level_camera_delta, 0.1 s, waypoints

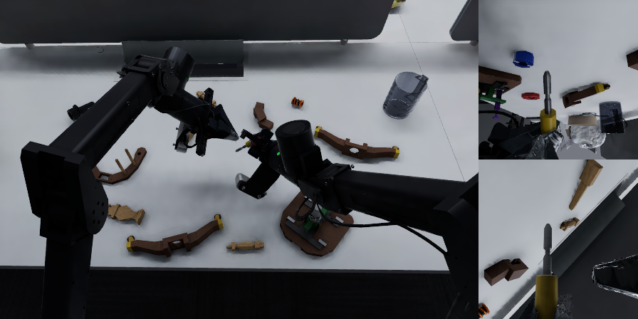R 21 603 437, -45 50 74, -69 -72 7, 13. L -30 590 441, 71 70 -5, 6 1 100, 0. Camera 707, -2 84 54, 100 3 0

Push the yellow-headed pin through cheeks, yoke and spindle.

R530455498495502507487 L535498471508513500500
